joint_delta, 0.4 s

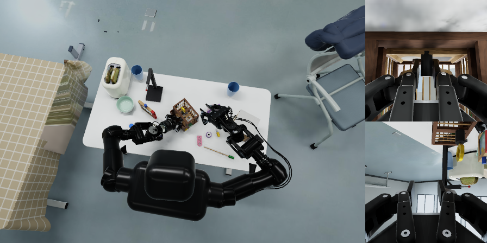R joints 58 -54 29 109 -98 28 -3, 434 -121 290, 61 59 -53, -72 70 -4, 38. L joints -54 14 12 -73 -81 -8 -17, 425 13 40, 59 -57 -57, 70 72 0, 22. Camera 10 -71 1444, 28 5 -96, 14 -99 -1

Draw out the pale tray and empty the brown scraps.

R500500500500500500500501 L503518504475507494491483
